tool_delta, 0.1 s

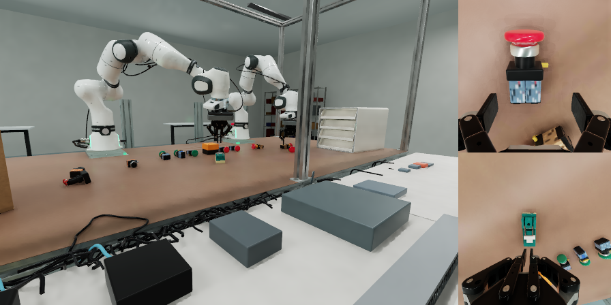R -52 138 1169, -3 96 26, -99 0 -10, 13. L 407 205 1476, -1 100 0, -98 -1 17, 81. Camera 245, 0 17 99, 100 -1 0

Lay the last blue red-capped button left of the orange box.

R500500500500500500499 L509490517501501501501
